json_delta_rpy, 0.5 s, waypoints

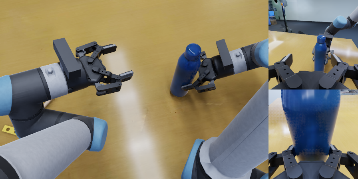R 408 -210 99, 15 89 -43, 99 -16 0, 65. L 404 -3 285, 23 -94 -24, -97 -24 0, 85. Camera 75 53 772, 44 -12 -89, -26 -97 0

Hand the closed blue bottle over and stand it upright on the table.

{"right": {"position": {"x": -0.7, "y": -1.1, "z": -8.4}, "rotation": {"roll": 0.0, "pitch": 0.1, "yaw": 0.1}, "grip": 0.30}, "left": {"position": {"x": -1.0, "y": 2.1, "z": -1.0}, "rotation": {"roll": 0.2, "pitch": 0.2, "yaw": 0.0}}}
